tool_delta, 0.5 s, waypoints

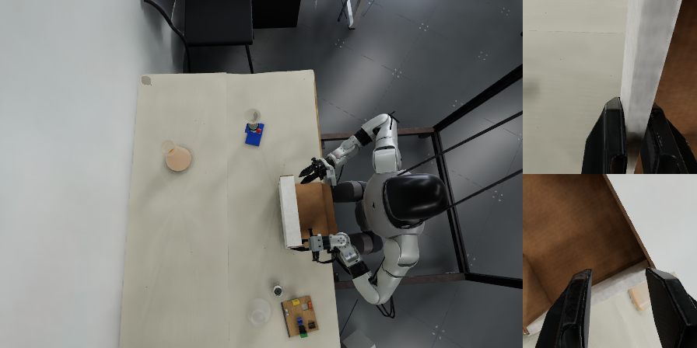R 152 1030 249, -86 0 -51, -27 -84 47, 34. L 116 1076 5, -97 24 -8, -8 1 100, 9. Camera 1143, 0 97 25, 100 0 0

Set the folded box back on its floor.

R505512500509518458501 L501500500499500500491
